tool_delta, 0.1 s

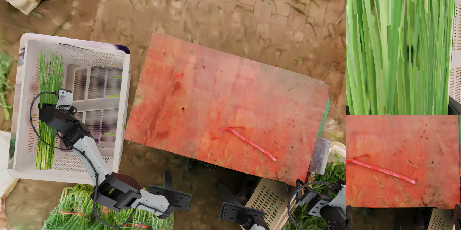R 491 636 -246, 11 87 48, 97 1 -24, 98. L -457 864 18, -74 54 40, 57 82 -7, 64. Camera 953, 5 100 -2, 100 -5 0

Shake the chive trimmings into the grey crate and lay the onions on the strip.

R500500500 L509522481491502499489
